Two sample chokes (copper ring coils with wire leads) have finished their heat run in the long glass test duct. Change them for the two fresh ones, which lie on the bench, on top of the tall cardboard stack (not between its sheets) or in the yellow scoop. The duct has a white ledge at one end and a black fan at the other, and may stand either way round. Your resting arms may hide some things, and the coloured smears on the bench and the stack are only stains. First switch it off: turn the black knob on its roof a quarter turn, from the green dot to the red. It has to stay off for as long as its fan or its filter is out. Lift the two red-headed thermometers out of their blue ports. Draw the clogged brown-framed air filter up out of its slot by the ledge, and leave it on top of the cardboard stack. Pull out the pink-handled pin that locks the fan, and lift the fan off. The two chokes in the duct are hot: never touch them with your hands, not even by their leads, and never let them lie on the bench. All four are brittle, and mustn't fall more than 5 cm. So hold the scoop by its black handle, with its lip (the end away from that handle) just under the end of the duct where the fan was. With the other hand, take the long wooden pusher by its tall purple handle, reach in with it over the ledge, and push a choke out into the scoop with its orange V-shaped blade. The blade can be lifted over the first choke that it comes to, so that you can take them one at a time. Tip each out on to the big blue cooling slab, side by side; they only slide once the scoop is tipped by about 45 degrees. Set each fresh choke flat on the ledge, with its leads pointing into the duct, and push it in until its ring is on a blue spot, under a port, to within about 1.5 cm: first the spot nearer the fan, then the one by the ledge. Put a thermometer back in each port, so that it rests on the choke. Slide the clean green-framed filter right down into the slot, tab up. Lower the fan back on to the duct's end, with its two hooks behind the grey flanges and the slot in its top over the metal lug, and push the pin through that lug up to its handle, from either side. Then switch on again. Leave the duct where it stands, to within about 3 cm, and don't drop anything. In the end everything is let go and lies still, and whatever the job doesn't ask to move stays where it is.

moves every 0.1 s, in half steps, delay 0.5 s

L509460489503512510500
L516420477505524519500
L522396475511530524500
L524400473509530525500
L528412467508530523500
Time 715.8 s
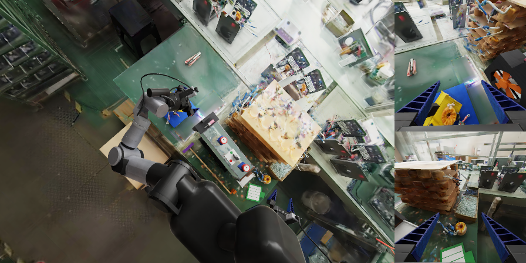C579 R658709187550526583586502448104e586660079 L531713319575560530538498408103e450679243

L531424462508530523500
L533444454508528523492
L536458451508526521492
L526476460504520515495
L527490457504518513491
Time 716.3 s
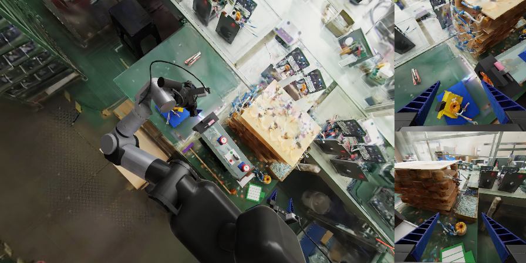C579 R658709187550526583586502448104e586660079 L535693312568572517517507402103e448665257

L534496445504520515491
L535496447504520515495
L535498447504520515490
L538502442504520515490
L536504442504520515494
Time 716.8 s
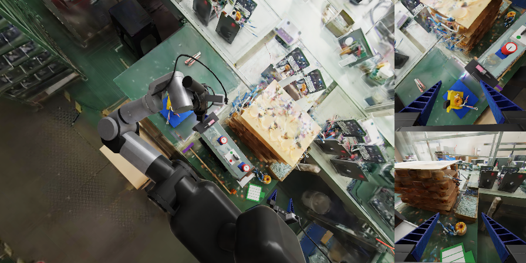C579 R658709187550526583586502448104e586660079 L543682301557582507493514401094e452648271

L536504442505520517489
L535504440505520517490
L532506445505518517495
L531506446505520517490
L534506445505520517490
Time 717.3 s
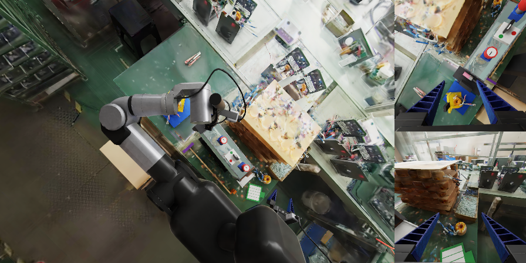C579 R658709187550526583586502448104e586660079 L553681287546589501474515405079e461629277

L537504446506520515494
L539502446506520515490
L540502443504520515490
L541502445504520515494
L540502443504520515490
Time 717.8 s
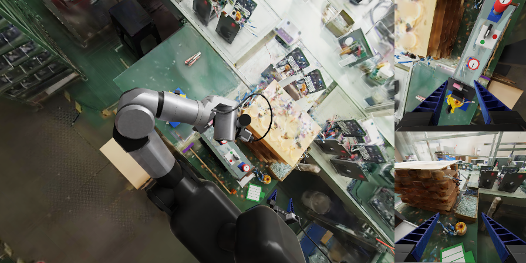C579 R658709187550526583586502448104e586660079 L562682271532595497455513412063e480594272

L540500443504520515490
L537500448504518513494
L524500468502512508500
L520500474502510506490
L519500472502510508491
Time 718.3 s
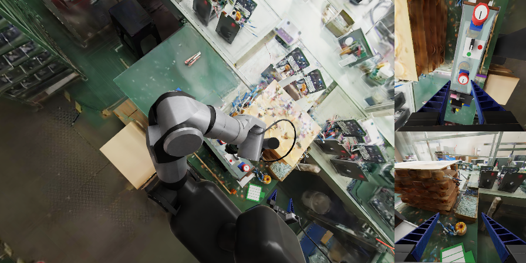C579 R658709187550526583586502448104e586660079 L571683257517599497438508422049e504582265

L519500472502510508495
L517500479502506506500e532514502
L514500482501506504500e525516510
L512500484501506502500
L509500489501504502500
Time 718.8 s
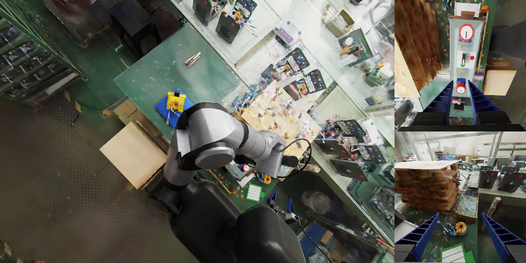C579 R658709187550526583586502448104e586660079 L578683247507600498428504431035e519581259

L507500490
L506500490501502504500
L506500490e515514510
L508500492501504502500e513518517
L506500490
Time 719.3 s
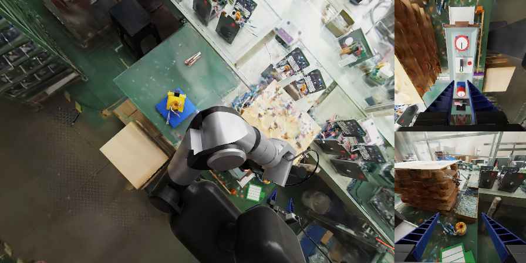C579 R658709187550526583586502448104e586660079 L581683242502600499424501435033e526583258

L505500495
hold
hold
hold
L501528498
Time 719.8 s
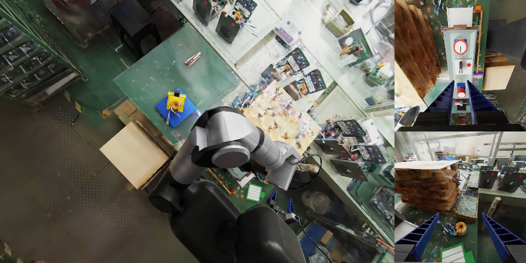C579 R658709187550526583586502448104e586660079 L583684240500600500423500437033e530585259

L501552498
L494552500
L496542499e517524518
L498536499e517528522
L495532495
L497526497
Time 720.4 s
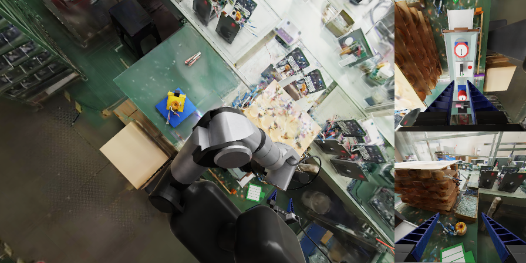C579 R658709187550526583586502448104e586660079 L584687239501600500422501437033e531586259

L498514499
L496512501
L498514501e505520519
L496516501e506524523
L497512497
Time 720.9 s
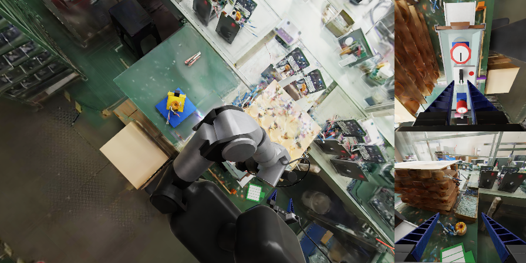C579 R658709187550526583586502448104e586660079 L583697239500600500422500437033e536591262

L498510499
L499510498
L498512501
L498508501e503520518
L498504501501500502467e500518516
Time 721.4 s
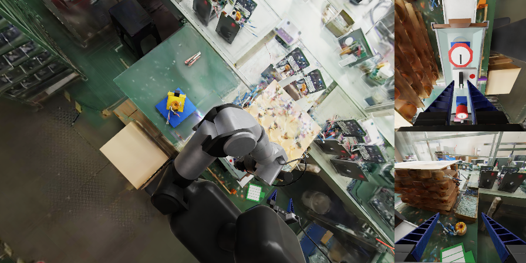C579 R658709187550526583586502448104e586660079 L583700239500600500422500437033e537594264

L497500497498500501467
L500500500500500500482
L500500500500500500491
L500500500500500500491
L500500500500500500491
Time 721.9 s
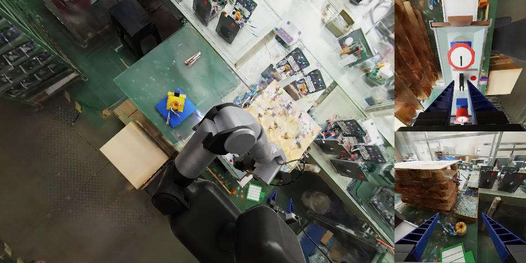C579 R658709187550526583586502448104e586660079 L583702239500600501422500437026e538596265

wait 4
L500500500500464500491
L500500500500428500491
L500500500500418500491
L500500500500418500491
L500500500500418500491e499502504
L500500500500418500491e496506509
L500500500500420500491
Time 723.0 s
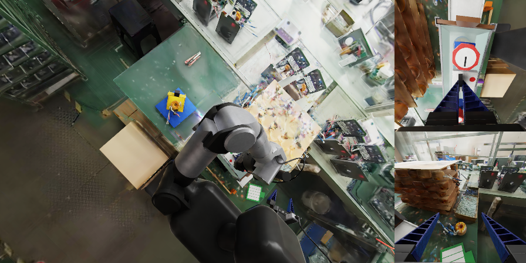C579 R658709187550526583586502448104e586660079 L583702239500600500436500423010e538597266

L500500500500418500491
L500500500500418500491
L500500500500418500491e494496502
L500500500500454500491e496502507
L500500500500492500491
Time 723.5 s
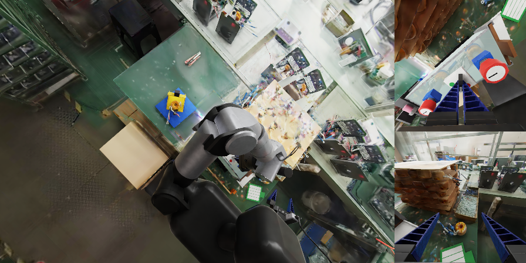C579 R658709187550526583586502448104e586660079 L583702239500600500509500400010e538595265

hold
hold
L500500500500500500523
L500500500500500500523
L500500500500500500517
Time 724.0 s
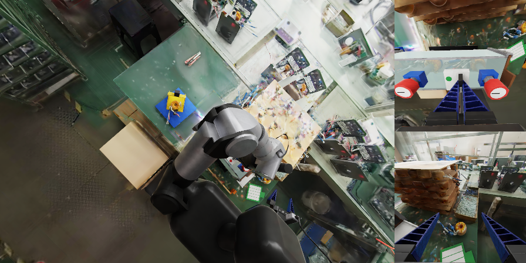C579 R658709187550526583586502448104e586660079 L583702239500600500563500422010e537594263

hold
hold
hold
hold
L500472500
L500444500
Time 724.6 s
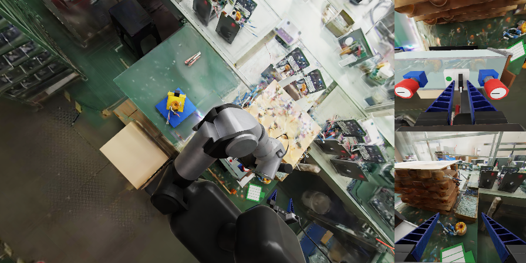C579 R658709187550526583586502448104e586660079 L583702239500600500563500422031e537594264

L488432524496500501508
L469438546493500506508
L462464556492498508514e446514546
L462488556492498508510e459522545
L462498550492498508506
L478498531495498504500
L480498526497498503511
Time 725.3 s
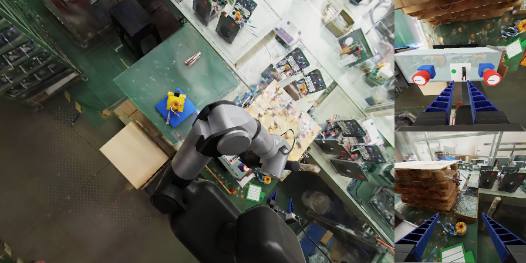C579 R658709187550526583586502448104e586660079 L580692242497600498562501422036e531592266

L479498529497500505510
L481500528497498505506
L483500521497498505500
L486500518
L489500513497500503500
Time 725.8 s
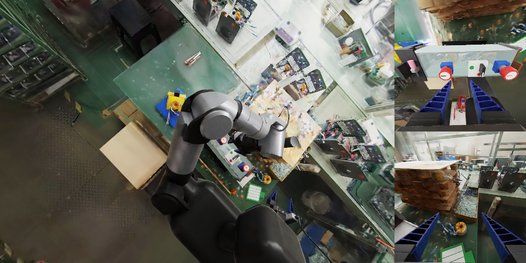C579 R658709187550526583586502448104e586660079 L572688253492599493563500422050e522595274

L491500513
L493500510
L493500510
L491500511499498502500
L490500509
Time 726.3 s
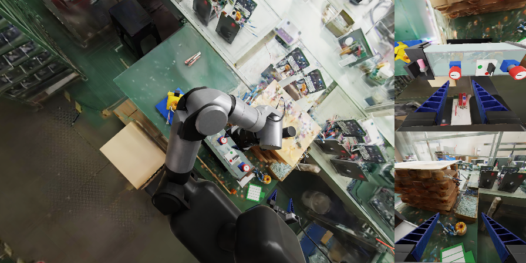C579 R658709187550526583586502448104e586660079 L568688259488599491563500422058e519596276

L493500506
L497502503
hold
hold
hold
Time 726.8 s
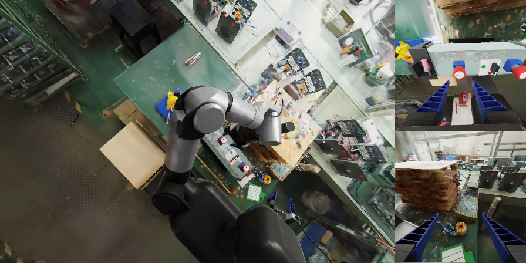C579 R658709187550526583586502448104e586660079 L566688261487599490563500422058e518597277

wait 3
L498516499
L497530497498498501500
L493532496
L495518497
L497514497500498500500
L497516497
L495516497
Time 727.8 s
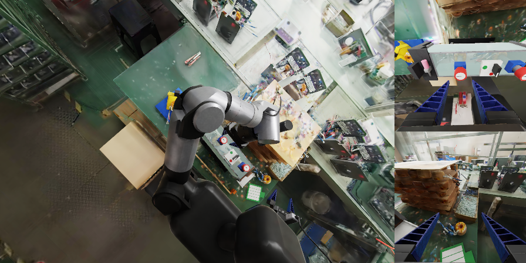C579 R658709187550526583586502448104e586660079 L566690262487599489563500423058e517597278

L497512497
L498512499
L498512499501498502500
L497510497
L499510496
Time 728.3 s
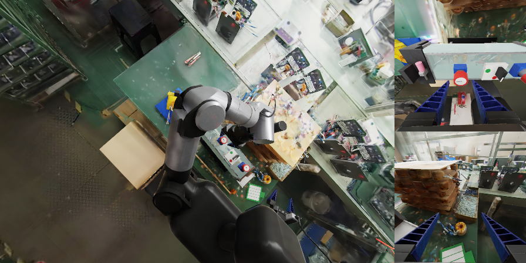C579 R658709187550526583586502448104e586660079 L565695261487598488564499424058e518599279

L498508499
L498504499500500500462
L499502498500500500462
L500500500500500500476
L500500500500498500485
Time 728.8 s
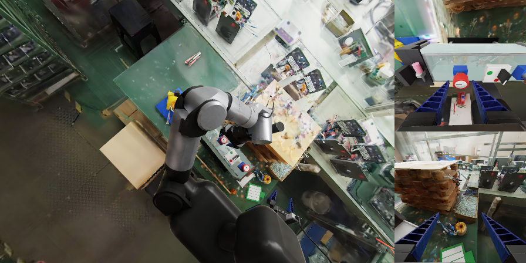C579 R658709187550526583586502448104e586660079 L565697261487598488565500424058e519600279

L500500500500498500485
L500500500500500500485
hold
hold
hold
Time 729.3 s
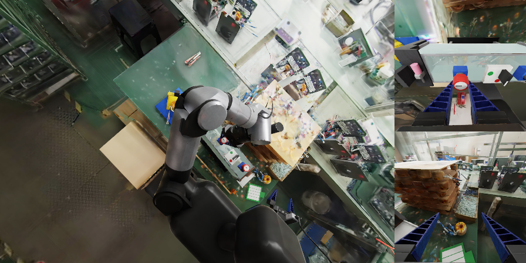C579 R658709187550526583586502448104e586660079 L564698261487598488565500424036e519600279

hold
L500468500
L500438500
L502420499
L502420499
L504420501
L504420501
L507440479
L510460460
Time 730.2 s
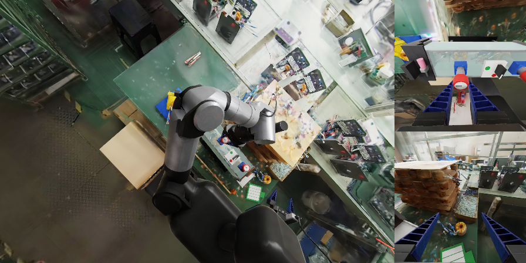C579 R658709187550526583586502448104e586660079 L564691261486598488565500424036e517598278

L509482443
L509494442
L505498459
L503510474
L504522478
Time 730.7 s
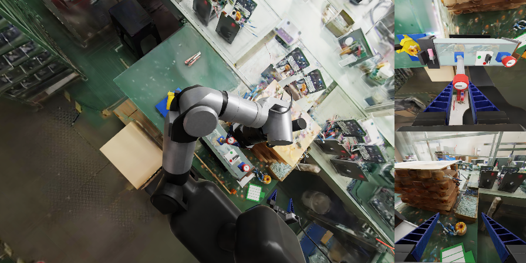C579 R658709187550526583586502448104e586660079 L565673258487598488566500425036e514592275

L501518483
L498518492
L499518498
L498518499
L500510500
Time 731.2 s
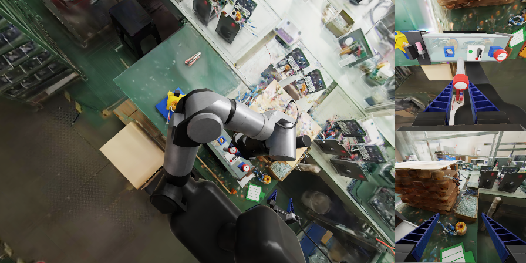C579 R658709187550526583586502448104e586660079 L566673248487598488565500424036e517590272

L498510501
L500510500
L498512499
L499512498
L498510499
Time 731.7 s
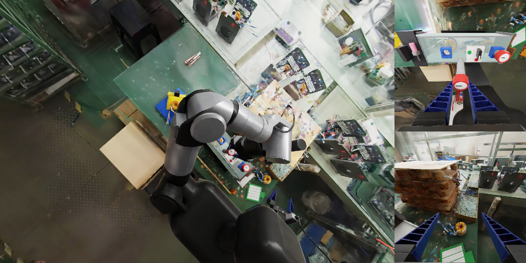C579 R658709187550526583586502448104e586660079 L567678246487598488565500424036e518591272

L498508501
L500506500
hold
hold
hold
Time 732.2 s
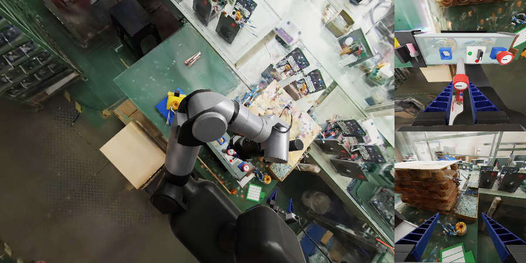C579 R658709187550526583586502448104e586660079 L567680246487598488565500424036e519591272

hold
R504492505488504510500 L500500500502500499523
R507484510477506521500 L498500501502500499523
R507468517473506522500 L500498500500500500517
R507468517472506520500
R507468519472504520500
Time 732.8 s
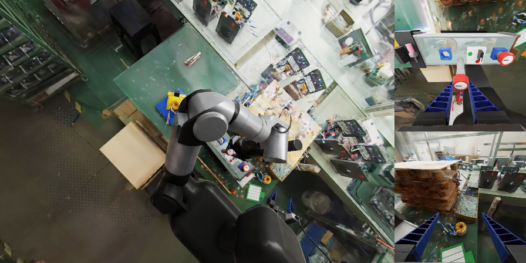C579 R658709187550526583586502448104e588659079 L567681246487598488565500424036e519592272

R509470518472504520500
R511468516472506520500 L503470503
R511470516472506520500 L506440507
R516472512474506518500 L497438526503500495500
R515474510475506515500 L479452543504500493500
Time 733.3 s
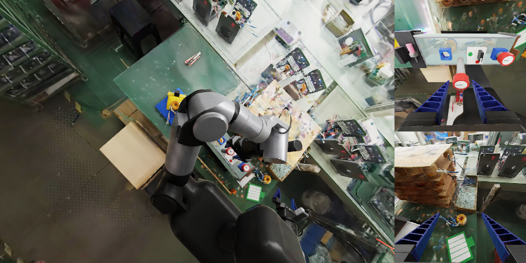C579 R659706188547554570581507441104e602650081 L567681247487599489565500424057e519591272

R513480509482506511500 L476468540
R512484507482504511500 L474498540503502497494
R510486506480506516500 L468522550505502495494
R515482508483506513500 L467528546505500495500
R512484507483506513500 L471534543505500495490
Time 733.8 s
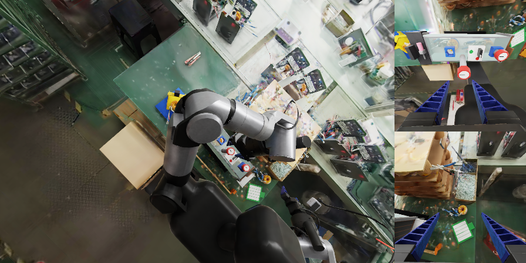C579 R660700192536578552576508435104e625628095 L565672250488599489565500424057e515590272

R510482507479506514500 L475542544505502495491
R513480509481504514500 L474544540503502497495
R511484509481506514500 L474544540503502497490
R507484509481506516500 L473548543503500495490
R505484511483504513500 L474546540503500495494
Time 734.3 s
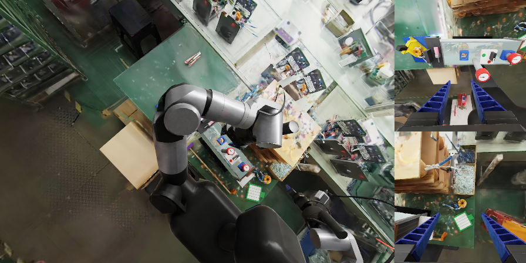C579 R662696193526590536571507430104e631606112 L558673262492599494565500424050e503593276

R496484514481506514500 L474544540503502495490
R484484519480506516500 L474546542503502495491
R485484521481504516500 L476544540503500495495
R469488523485504513490 L485524521
R448492531489504511490 L495508504
